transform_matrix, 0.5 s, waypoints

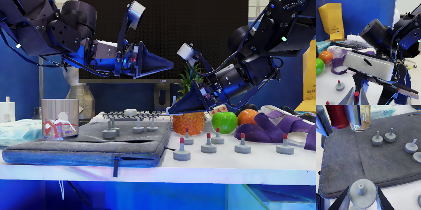R 426 -52 91, 26 85 -45, 95 -30 -2, 32. L 427 -35 181, 19 -98 -9, -98 -19 2, 8. Camera -25 -14 116, 100 -1 -3, -1 -100 0
right matrix: 0.151 0.953 0.264 0.426 0.426 -0.304 0.852 -0.052 0.892 -0.016 -0.451 0.091; gripper: 0.032
left matrix: 0.041 -0.981 0.188 0.427 -0.086 -0.191 -0.978 -0.035 0.995 0.023 -0.092 0.181; gripper: 0.008

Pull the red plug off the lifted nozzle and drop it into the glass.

right matrix: 0.314 0.784 0.535 0.453 0.382 -0.620 0.685 0.072 0.869 -0.011 -0.495 0.073; gripper: 0.000
left matrix: 0.190 -0.874 0.448 0.470 -0.271 -0.485 -0.832 0.160 0.944 0.037 -0.328 0.163; gripper: 0.000
